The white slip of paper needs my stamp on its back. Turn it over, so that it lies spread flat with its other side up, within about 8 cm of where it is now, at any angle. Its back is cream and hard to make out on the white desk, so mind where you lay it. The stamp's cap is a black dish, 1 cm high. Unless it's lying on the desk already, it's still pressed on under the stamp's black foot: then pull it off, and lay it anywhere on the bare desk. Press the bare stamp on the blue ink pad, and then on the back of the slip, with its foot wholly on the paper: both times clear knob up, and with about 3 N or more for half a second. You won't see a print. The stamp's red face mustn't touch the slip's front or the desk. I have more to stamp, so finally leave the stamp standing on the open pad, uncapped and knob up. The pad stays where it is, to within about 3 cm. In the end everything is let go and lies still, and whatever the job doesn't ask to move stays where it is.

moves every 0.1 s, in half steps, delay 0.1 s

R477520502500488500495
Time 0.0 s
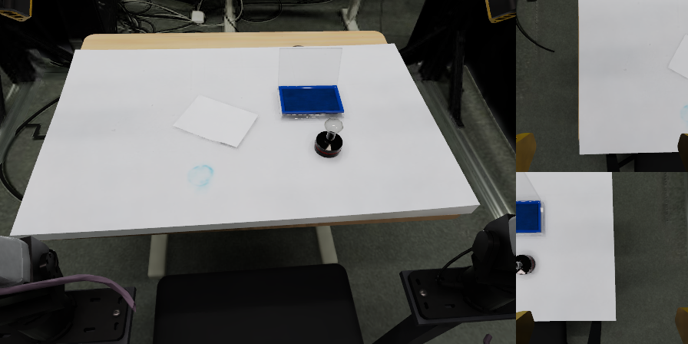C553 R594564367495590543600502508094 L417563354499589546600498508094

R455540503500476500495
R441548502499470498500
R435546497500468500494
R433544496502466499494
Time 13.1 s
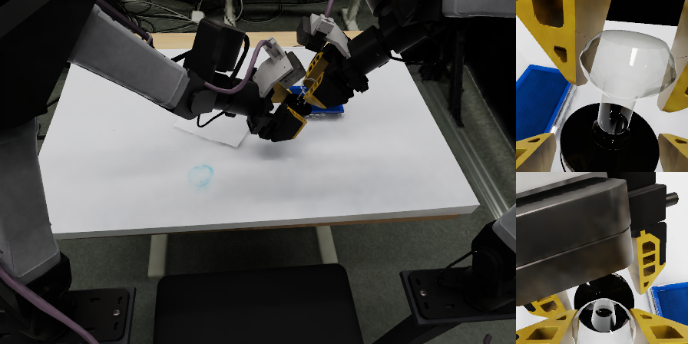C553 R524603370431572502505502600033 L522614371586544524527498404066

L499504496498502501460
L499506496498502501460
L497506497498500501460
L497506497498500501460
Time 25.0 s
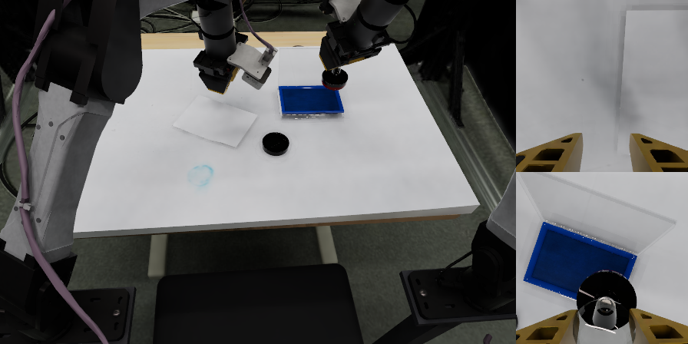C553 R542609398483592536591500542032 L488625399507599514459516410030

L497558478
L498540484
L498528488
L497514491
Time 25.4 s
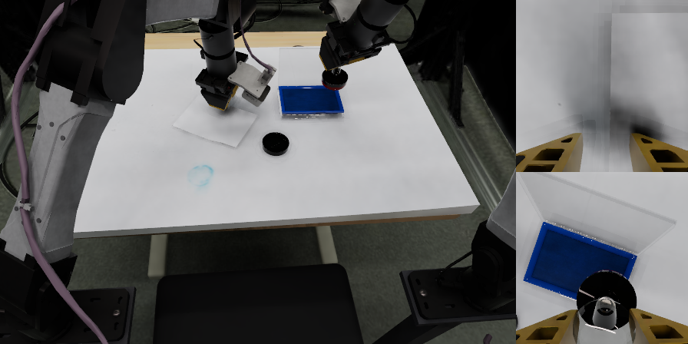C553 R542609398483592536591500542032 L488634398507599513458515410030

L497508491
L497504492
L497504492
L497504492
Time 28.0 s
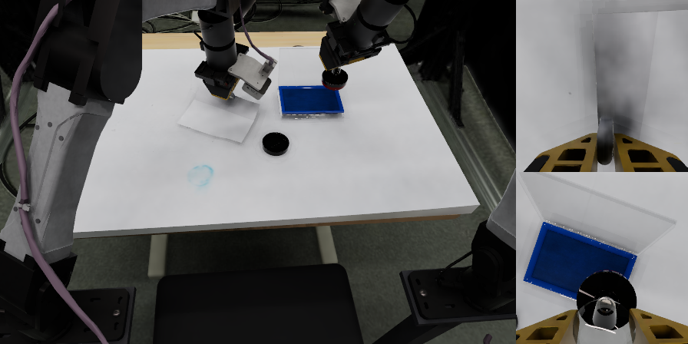C553 R542609398483592536591500542032 L489627399508599515458517411008

L535370568534500482492
L533376569534500482492
L522424545521500488492
L511470526509500495492
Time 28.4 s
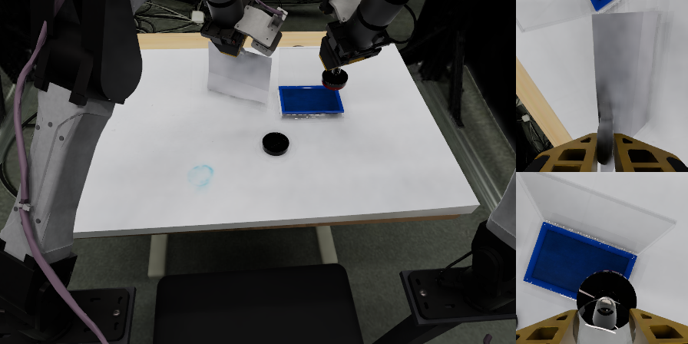C553 R542609398483592536591500542032 L494607409516593533460536416008

L503506509
L503512508
L503504509
L503496509
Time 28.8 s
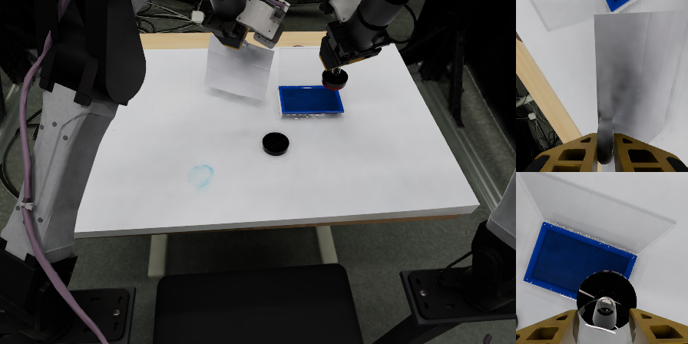C553 R542609398483592536591500542032 L494606410517593533460537416008

L503498508
hold
hold
hold
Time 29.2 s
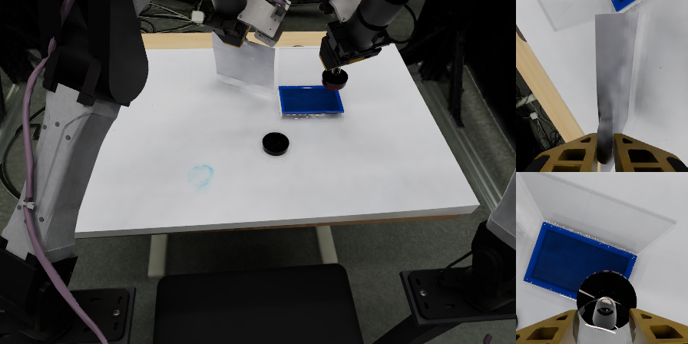C553 R542609398483592536591500542032 L495605411517592534461538416008

hold
hold
hold
hold
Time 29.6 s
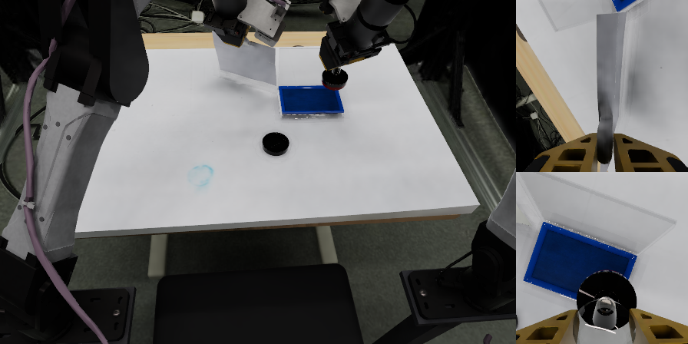C553 R542609398483592536591500542032 L495605411517592534461538416008

hold
hold
hold
hold
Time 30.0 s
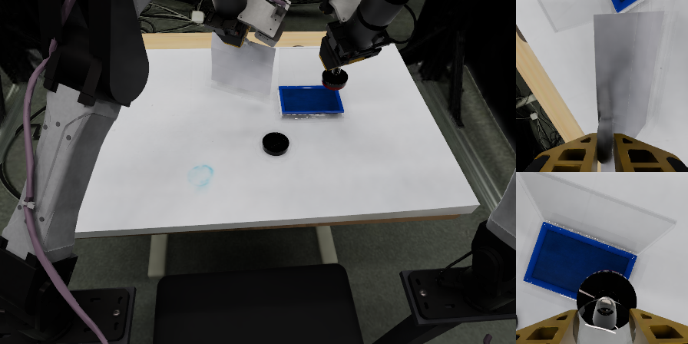C553 R542609398483592536591500542032 L495605411517592534461538416008

hold
hold
hold
hold
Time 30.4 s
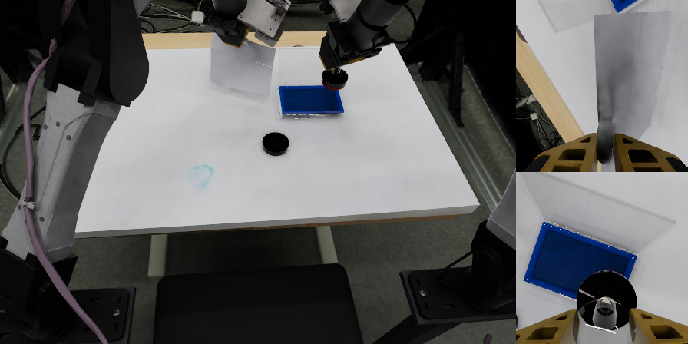C553 R542609398483592536591500542032 L495605411517592534461538416008

hold
hold
hold
hold
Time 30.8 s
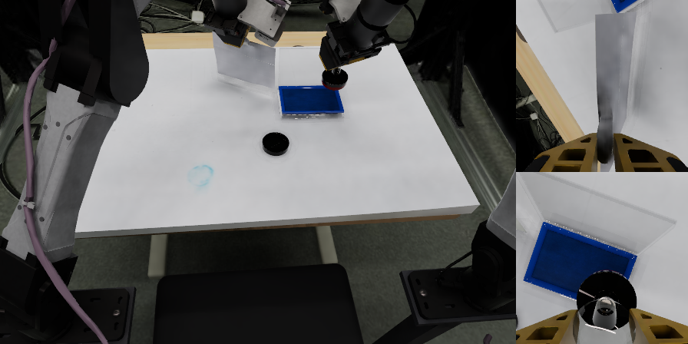C553 R542609398483592536591500542032 L495605411517592534461538416008

hold
hold
hold
hold
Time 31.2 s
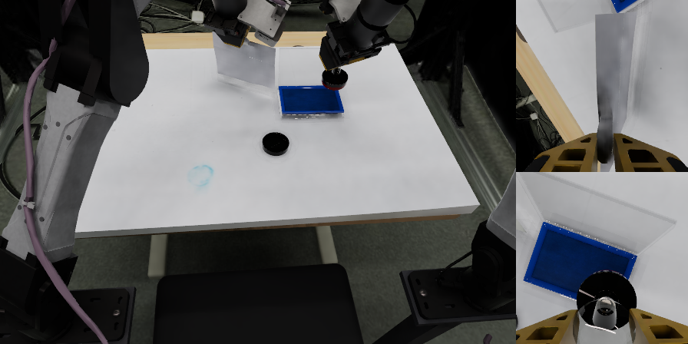C553 R542609398483592536591500542032 L495605411517592534461538416008

hold
hold
hold
hold
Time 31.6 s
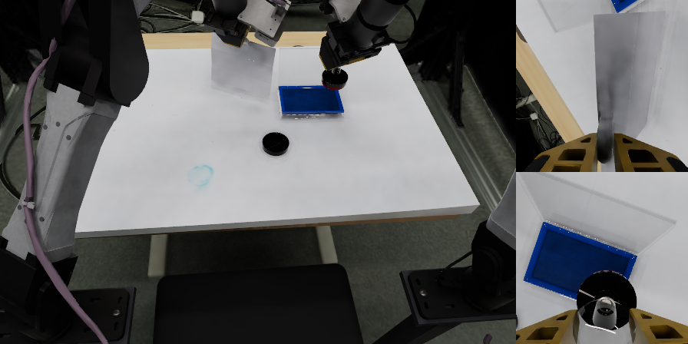C553 R542609398483592536591500542032 L495605411517592534461538416008

hold
hold
hold
hold
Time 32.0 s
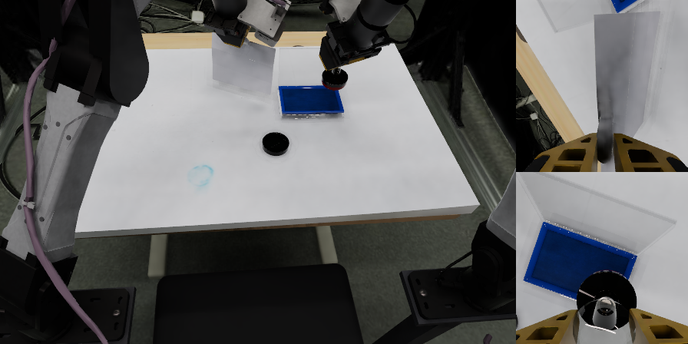C553 R542609398483592536591500542032 L495605411517592534461538416008

hold
hold
hold
hold
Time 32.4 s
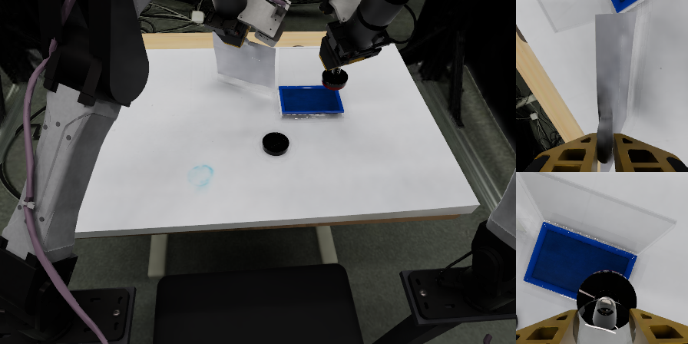C553 R542609398483592536591500542032 L495605411517592534461538416008

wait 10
L487510475508500497492
L475522452514500493492
L469510441509500497492
L466486433513500493492
L469480437522500490492
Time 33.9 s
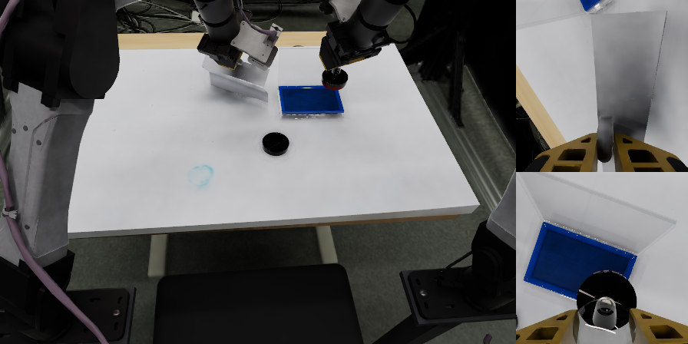C553 R542609398483592536591500542032 L492614406519591537461542418008

L471484442516500492492
L470492438514500493492
L470502438520500491492
L471500442514500493492
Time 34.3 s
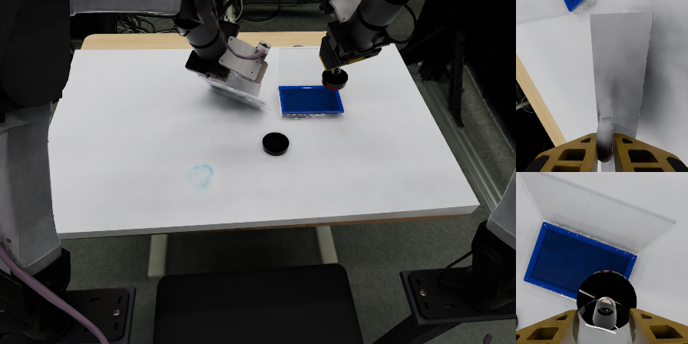C553 R542609398483592536591500542032 L488615397523586546463552423008

L471504440514500493492
L471508440520500491492
L474508443514500493492
L473516442513500493492
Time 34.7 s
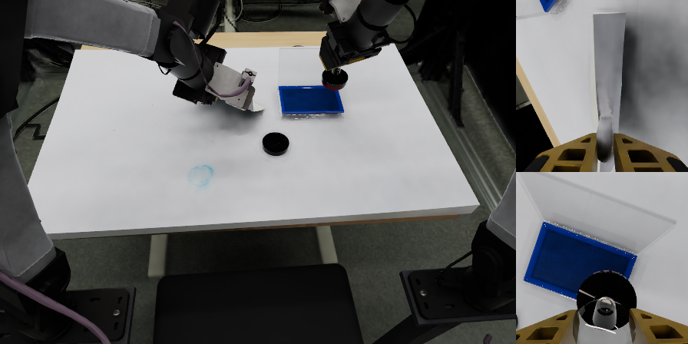C553 R542609398483592536591500542032 L483619388527581553465559427008

L473518442518500492492
L475516445514500493492
L473520442513500493492
L473520440518500492492
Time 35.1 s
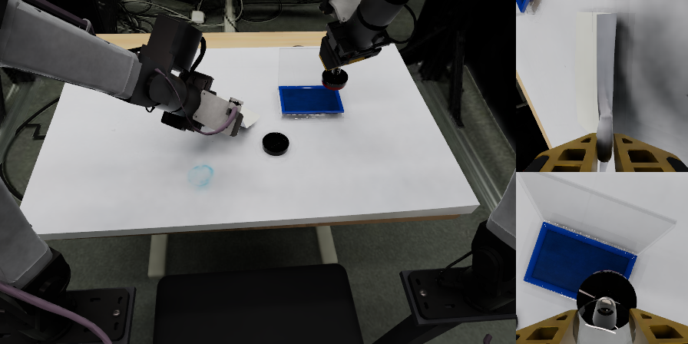C553 R542609398483592536591500542032 L480624381529576558467565431008

L467528429518500492492
L465534425516500492492
L478522448509498497492
L487508469
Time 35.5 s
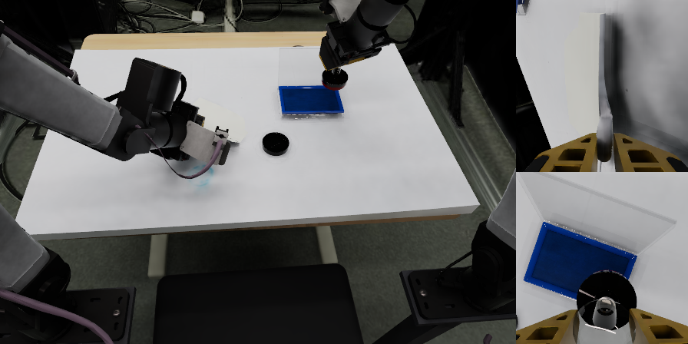C553 R542609398483592536591500542032 L475630371533568565471573438008

R472510504 L496488489506498498492
R444520509 L495486493508498497492
R434524510 L495486493506498498492
R457542511 L495488493
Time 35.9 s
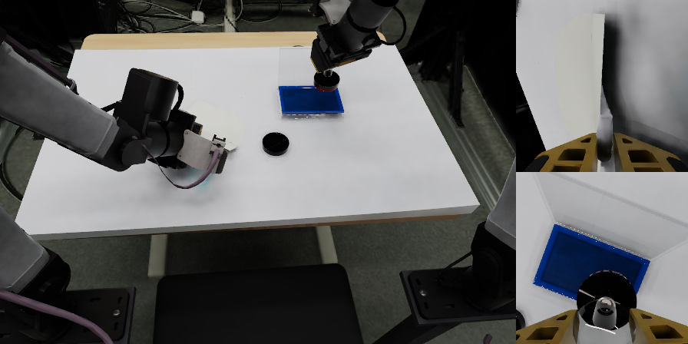C553 R536611398482592534589501545032 L474631369533568565471573439008

R483556512504506501490 L496490495
R501558508502508499490 L496498495502498499518
R512566492494506494490 L497500497502498499518
R513560489492506494490 L500500500502498499513
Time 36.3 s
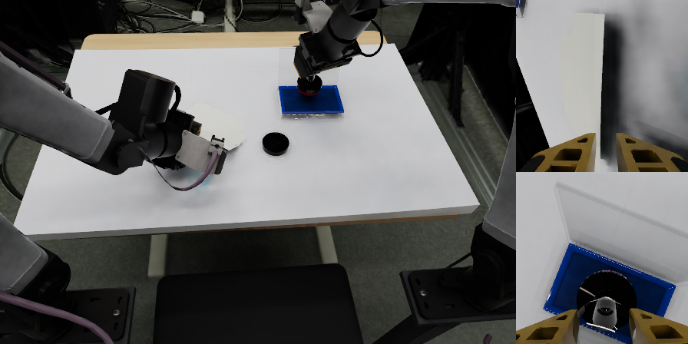C553 R531616401480590538589501545032 L474630368534567566471574440018

R512550492494506496490
R510544492497504497490 L492472490496498499500
R512544492497504497490 L485446480490498501500
R511542490496504495490 L483420483492498501500
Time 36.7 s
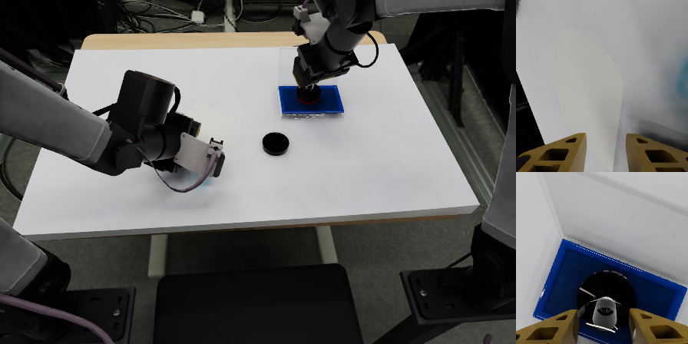C553 R531621401480591537589501545032 L473631367532568565471573438025

R511534490494504496490 L470414504499486492500
R511530490494504496490 L453422512500478483500
R511530490494504496490 L453450512497478484500
R511530490494504496490 L451456511496476482505
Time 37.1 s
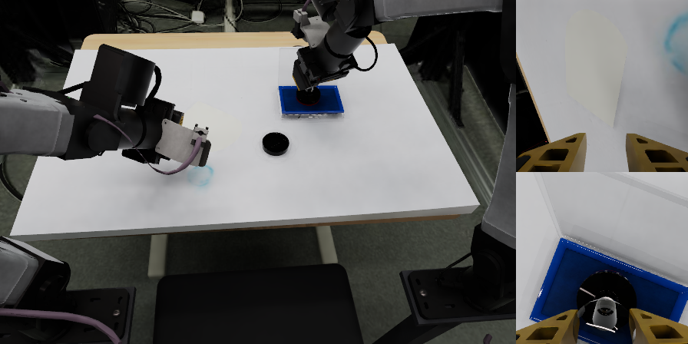C553 R531622401480591537589501545032 L467621362528572563474569432025

R511530490494504496490 L444456509495474479505
R511528490494504496490 L450458509497476480500
R511528490494504496490 L448454510498476477500
R511528490494504496490 L443454507496474476500
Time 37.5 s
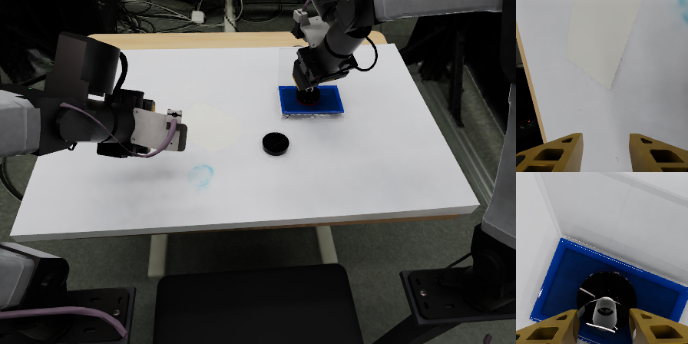C553 R531622401480591537589501545032 L456616361523573564491567427029

R511528490494504496490 L450456509497478478500
R511528490494504496490 L451452511498478477505
R511528490494504496490 L443452507496474476505
R511528490494504496490 L450456507497478480500
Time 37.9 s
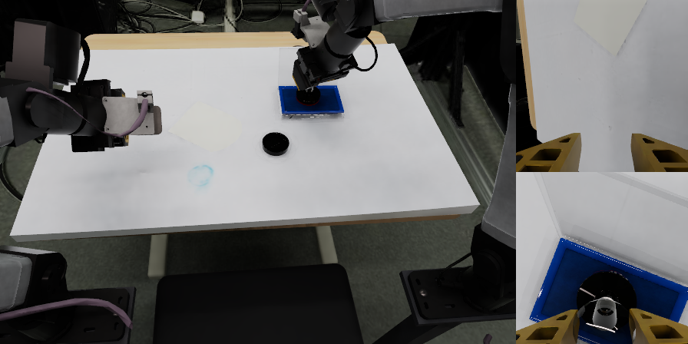C553 R531622401480591537589501545032 L445612360518574565509564424033

R511528490494504496490 L450452509499478479500
R511528490494504496490 L451456506499480479500
R511528490494504496490 L450456507499480479500
R511528490494504496490 L472462510501488485500
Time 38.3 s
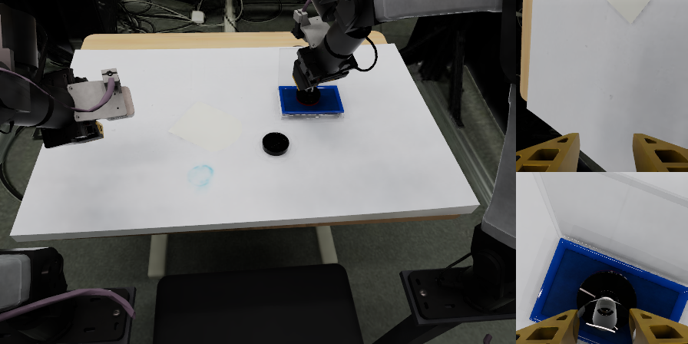C553 R531623401480591538590501544032 L435608360514575564526560424034

R511528490494504496490 L478466510501492485506
R511528490494504496490 L479470507501492485506
R511528490494504496490 L475472507500490487500
R511528490494502496490 L480474509500492489500
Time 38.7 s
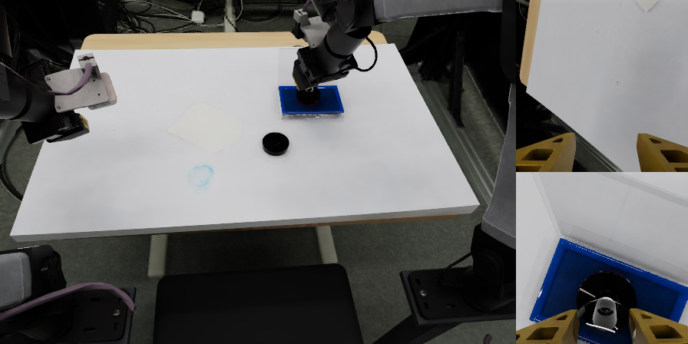C553 R531623401480591538590501544032 L430605359513575565535557426039

R511528490494502496490 L482476508500494489500
R511528490494502496490 L482478508500494489500
R511528490494502496490 L484480508500494489500
R511528490494502496490 L484482510499496490500
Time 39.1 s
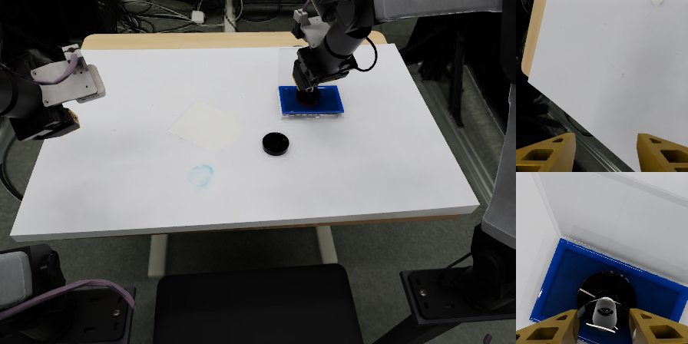C553 R531623401480591538590501544032 L427603359512575565541556428039

R511528490494502496490 L486484509499496492500
R511528490494502496490 L491486510500498494500
R511528490494502496490 L497486510500500494500
R511528490494502496490 L497486510500500494500
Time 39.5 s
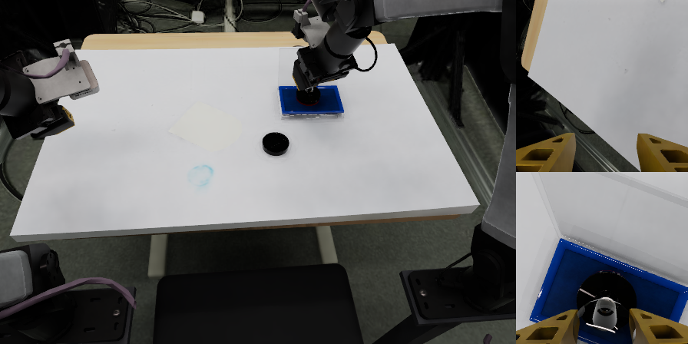C553 R531623401480591538590501544032 L425602359511575565544555429039

R511528490494502496490 L497488510502500493500
R511526490494502496490 L497490510
R511528490494502496490 L499490509
R511528490494502496490 L501490508
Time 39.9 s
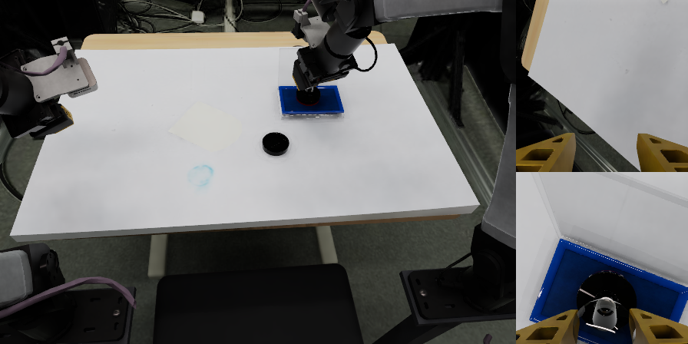C553 R531623401480591538590501544032 L425602359512575565545554429039

R511528490494502496490 L499494504
R511526490494502496490
R511528490494502496490
R511528490494502496490
